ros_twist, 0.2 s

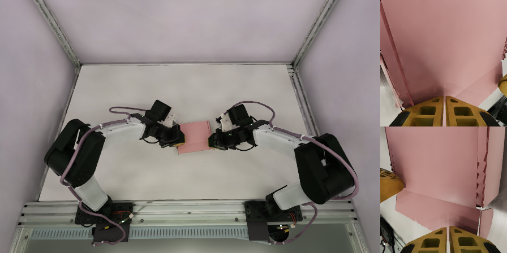R 247 -87 61, 8 67 -74, 8 -75 -66, 0. L 265 22 52, 2 -64 -77, 3 -76 64, 0. Camera -112 -3 852, 49 -1 -87, -1 -100 0

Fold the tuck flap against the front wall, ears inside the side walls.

right_twist: {linear: {x: -0.012, y: 0.002, z: -0.016}, angular: {x: 0.00, y: 0.00, z: 0.11}}
right_gripper: {position: 0.000}
left_twist: {linear: {x: 0.000, y: 0.000, z: 0.000}, angular: {x: 0.00, y: 0.00, z: 0.00}}
left_gripper: {position: 0.000}
